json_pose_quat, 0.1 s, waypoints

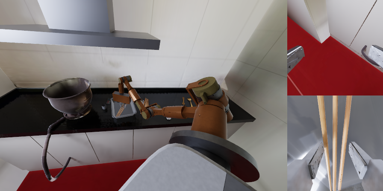R 692 -441 25, 0 -1 -100, -87 -49 0, 33. L 668 448 -89, 76 -2 -65, 1 -100 3, 84. Base. Head -47 38. Camera 101 -41 681, 52 -61 -59, -72 -69 7
{"right": {"position": [0.692, -0.441, 0.025], "rotation": [0.004, 0.863, -0.504, 0.005], "gripper": 0.033}, "left": {"position": [0.668, 0.448, -0.089], "rotation": [0.013, 0.908, 0.010, 0.418], "gripper": 0.084}, "base": [0.000, 0.000, 0.000], "head": [-0.816, 0.660]}

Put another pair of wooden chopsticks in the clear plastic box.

{"right": {"position": [0.690, -0.438, 0.045], "rotation": [0.002, 0.865, -0.501, 0.001]}, "left": {"position": [0.667, 0.448, -0.089]}, "head": [-0.815, 0.660]}
